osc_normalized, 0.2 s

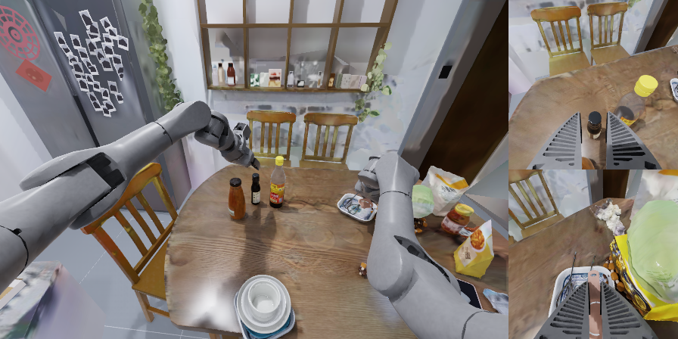R 713 -458 99, 52 -40 -76, -69 -72 -9, 19. L 771 36 221, 60 -31 -73, -45 -89 2, 45. Base. Camera 50 27 671, 84 0 -54, 0 -100 0

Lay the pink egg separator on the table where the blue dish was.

[-0.019, 0.023, 0.002, 0.003, 0.011, 0.019, 1.00, 0.000, 0.000, 0.000, 0.000, 0.000, 0.000, 0.23, 0.000, 0.000, 0.000]
